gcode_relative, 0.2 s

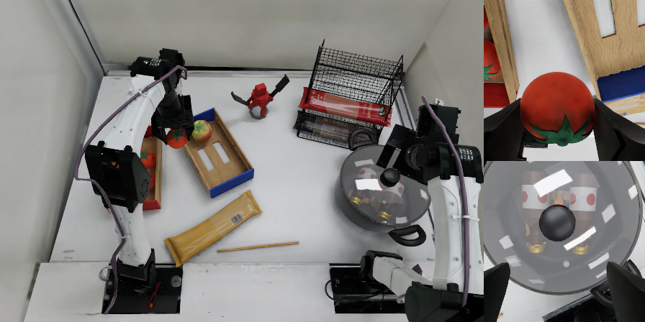R 224 -356 239, 50 -28 -82, -47 -88 1, 87. L 361 224 175, 12 0 -99, 15 -99 2, 58. Camera -155 46 951, 49 -1 -87, 0 -100 1

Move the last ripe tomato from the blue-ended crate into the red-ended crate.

T1 G91 G1 X0.0 Y0.0 Z0.0 A0.0 B0.0 C0.0 S87.4
T2 G91 G1 X8.2 Y25.7 Z-1.4 A0.1 B-0.2 C1.5 S52.8
